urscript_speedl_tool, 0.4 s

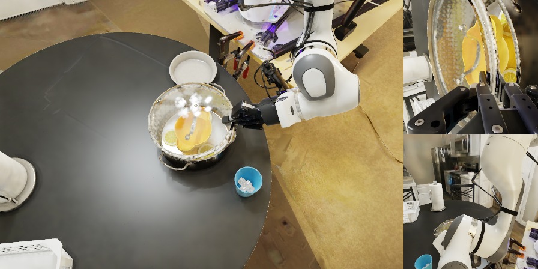R 73 779 427, -84 54 8, 54 84 -5, 15. Camera 904, 0 90 44, 100 0 0

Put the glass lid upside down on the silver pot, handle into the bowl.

speedl(in_tool([0.002, -0.014, 0.000, -0.21, 0.00, 0.00]), a=5)
rq_move(169)
